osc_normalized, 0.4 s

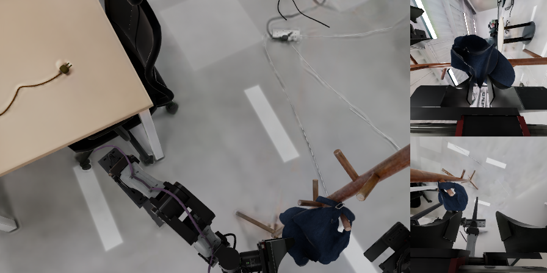R 275 -356 533, 49 0 -87, 0 -100 0, 87. L 197 -182 321, 80 -59 10, 19 8 -98, 33. Camera -48 -97 1416, 25 26 -93, 72 -70 0

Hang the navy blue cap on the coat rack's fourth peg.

[0.000, 0.000, 0.000, 0.000, 0.000, 0.000, -1.00, 0.000, 0.000, 0.000, 0.003, 0.008, 0.006, 1.00]
